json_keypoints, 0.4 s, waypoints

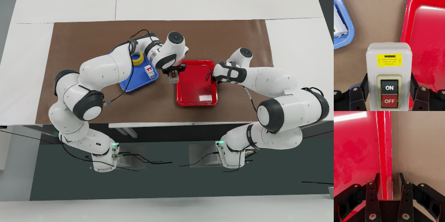R 394 -325 30, 1 22 -98, -5 -98 -22, 39. L 399 -41 147, 2 1 -100, 11 -99 0, 60. Camera -157 2 1181, 30 0 -96, -2 -100 -1
{"right": {"points": [392.5, -351.1, 147.3, 395.4, -296.3, 36.5, 392.6, -354.1, 23.7]}, "left": {"points": [396.5, -41.3, 266.6, 403.6, -80.0, 146.5, 394.8, -1.0, 146.8]}}

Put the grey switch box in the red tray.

{"right": {"points": [392.8, -351.1, 147.2, 395.6, -296.2, 36.5, 392.8, -354.4, 23.6]}, "left": {"points": [401.2, -147.3, 245.1, 400.9, -166.1, 125.0, 400.8, -127.3, 125.2]}}
